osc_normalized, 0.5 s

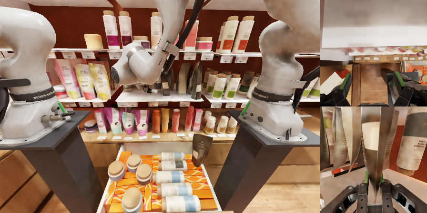R 306 -48 715, 76 -64 -9, 63 77 -14, 25. L 137 683 956, 49 -1 -87, 1 -100 2, 91. Camera -427 -3 851, 89 -3 -46, -2 -100 1

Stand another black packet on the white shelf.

[0.139, -0.119, -0.020, 0.043, 0.056, -0.001, 1.00, 0.000, 0.000, 0.000, 0.000, 0.000, 0.000, -1.00]
